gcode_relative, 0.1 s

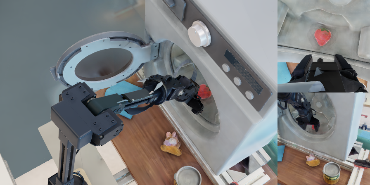R 370 72 146, 41 3 -91, 21 -98 6, 47. Camera 56 -206 936, 24 41 -88, 86 -51 0

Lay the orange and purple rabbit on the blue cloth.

G91 G1 X-14.4 Y-1.5 Z-4.9 A-3.0 B1.6 C4.4 S48.2
